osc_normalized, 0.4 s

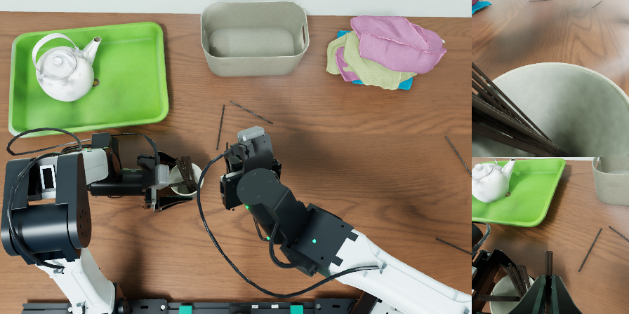R 279 26 224, 76 43 -48, 37 -90 -21, 3. L 274 118 63, 6 -97 -23, -100 -6 0, 66. Camera 44 39 904, 33 -3 -94, -1 -100 3

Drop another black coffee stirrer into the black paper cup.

[0.021, 0.369, -0.002, -0.054, -0.263, 0.286, 1.00, 0.000, 0.000, 0.000, 0.000, 0.000, 0.000, -0.44]
